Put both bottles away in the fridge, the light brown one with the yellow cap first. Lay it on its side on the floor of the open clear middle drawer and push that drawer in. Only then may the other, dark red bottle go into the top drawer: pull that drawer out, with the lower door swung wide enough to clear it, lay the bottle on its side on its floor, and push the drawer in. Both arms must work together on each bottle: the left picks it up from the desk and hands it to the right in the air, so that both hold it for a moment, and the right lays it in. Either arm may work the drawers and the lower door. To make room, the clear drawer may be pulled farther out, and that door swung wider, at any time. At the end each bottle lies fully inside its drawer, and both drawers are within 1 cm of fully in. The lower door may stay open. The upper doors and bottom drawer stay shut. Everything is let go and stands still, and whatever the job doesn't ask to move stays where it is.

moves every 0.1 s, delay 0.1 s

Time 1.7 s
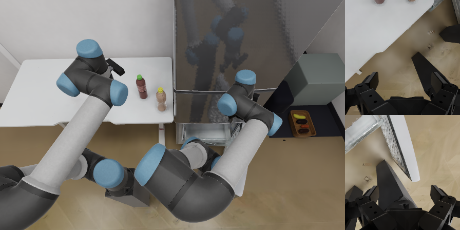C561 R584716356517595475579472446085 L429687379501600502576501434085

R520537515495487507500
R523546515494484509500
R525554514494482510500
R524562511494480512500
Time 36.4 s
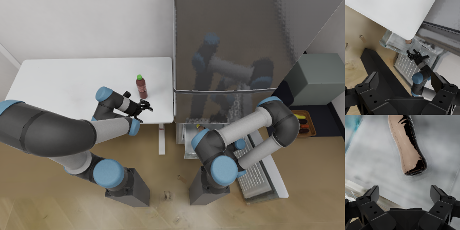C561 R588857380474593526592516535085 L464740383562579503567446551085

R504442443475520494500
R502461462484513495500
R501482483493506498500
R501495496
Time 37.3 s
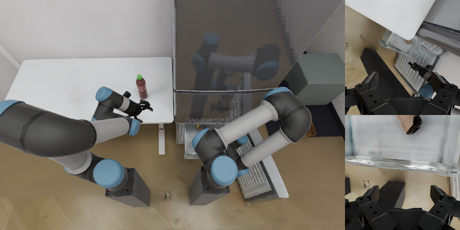C561 R589838361482598502598518507085 L464740383562579503567446551085

R502514494510499506500 L494500512508504504500
R502514494509498506500 L494500512508504504500
R502514494509499506500 L494501512508503504500
R502515495509498505500 L494501512507503505500
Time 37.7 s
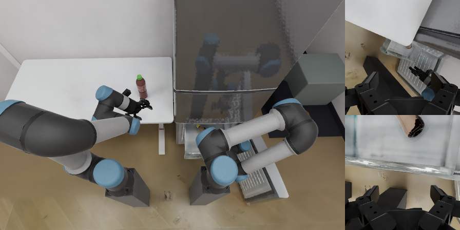C561 R590842359476596513597523511085 L463740387559580508571444543085

R502515495510499506500 L493501512507503505500
R502515494510498506500 L494501512508504505500
R502514494510499506500 L494501512508504504500
R501515494510499505500 L494501513508504504500
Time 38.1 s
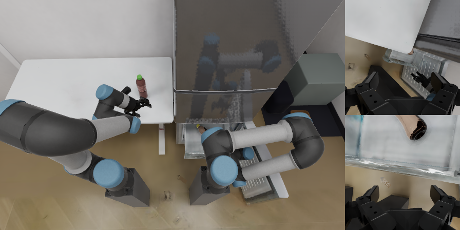C561 R591848357469592525595528516085 L461740391555583514576444533085

R502514495510499506500 L494500512508503504500
R502515495509498506500 L493500513508503505500
R502514495509498506500 L493501512508503505500
R501515495509499505500 L494501512507504505500
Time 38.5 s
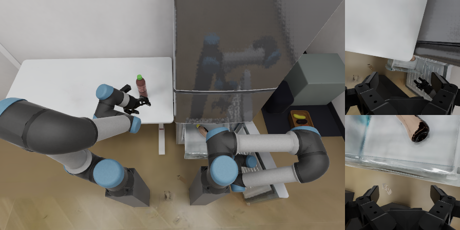C561 R591852355463586534593532521085 L459740395552583520579445525085

R501515496508499504500 L494501512507504504500
R501515498506499504500 L494501512508504504500
R500515501504499503500 L493501512508503504500
R500516502 L493501512508503505500
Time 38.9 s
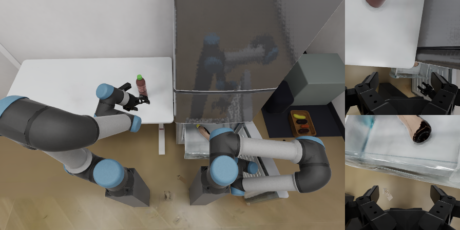C561 R592857354458581541591534525085 L457740400549583525583447516085

R500516504 L494501512507503505500
R500516504 L494501512508504505500
R499512507 L494501512508504504500
R498508509 L494501512508504504500
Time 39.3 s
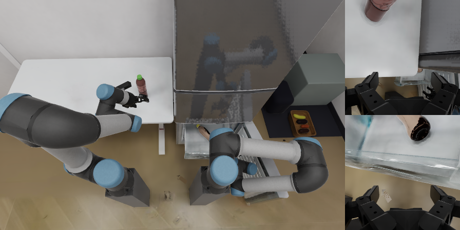C561 R592863355458580542590534525085 L455739405545583533587450506085

R498504513502502499500 L493502512507503504500
R498503514503503498500 L493501512507503505500
R499502516504504498500 L493501512508503505500
R499502516503503498500 L493501512508503505500
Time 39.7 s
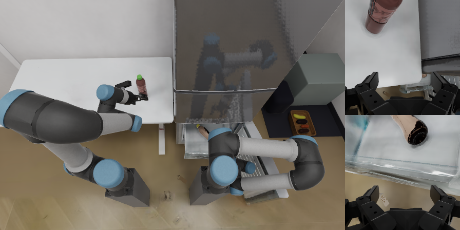C561 R592864359460580545592532524085 L453739408543582538589454498085

R499502517504502498500 L494501512508503504500
R498502517504502497500 L494501512507504504500
R498502517505502498500 L493501512508504505500
R499502517505502498500 L492501512508504505500
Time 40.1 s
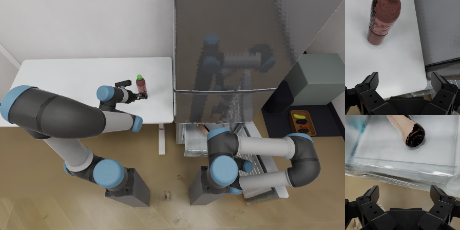C561 R592864365464579550593528523085 L452739413541580544590459490085

R499503517505501498500 L493501512508503505500
R499502518505501497500 L493501512507503504500
R499502518505500497500 L493501512507503505500
R499502517505500497500 L493501512508503505500
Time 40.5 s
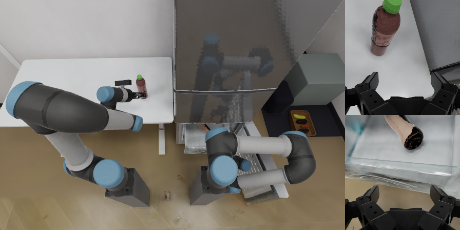C561 R592865371467577555594524522085 L450739417539577550592465482085

R499503517505500497500 L493501512508503505500
R499503517506500497500 L493502512508503504500
R499502517506499497500 L493502511507503504500
R499502517506498497500 L493501511507503504500
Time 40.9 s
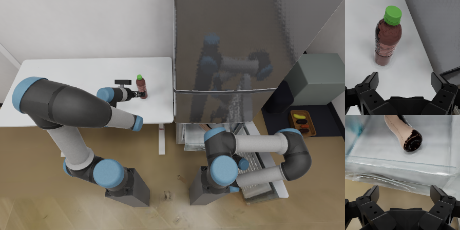C561 R593865377470575560595519524085 L448739422538573556593472475085

R499502517506498497500 L493501511507503504500
R499503517506498497500 L494501511506503504500
R499503517506498496500 L494501510506503504500
R499503517506498496500 L494501509505502504500
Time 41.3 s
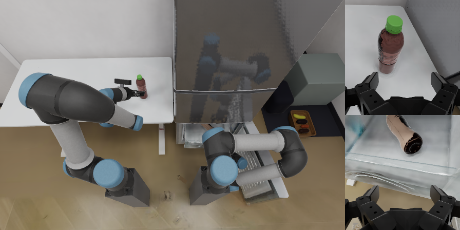C561 R593866383472571564595513527085 L446739425537570561592478468085

R499502517507498496500 L494501508505502503500
R499502517507497497500 L495501507505502503500
R499502517507497496500 L495501507505502502500
R499503517506497496500 L495502506504501502500
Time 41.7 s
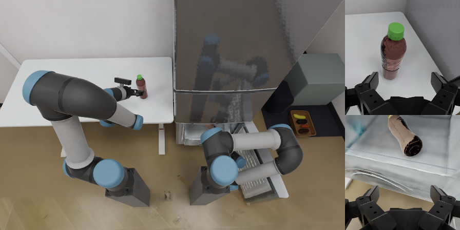C561 R593866389474567569595505531085 L445738429537566565592484464085

R499503517507497496500 L495502506503501502500
R499503517507497497500 L496501505503501503500
R499502517507496497500 L496501505503501502500
R499502517506497496500 L496501505503501502500
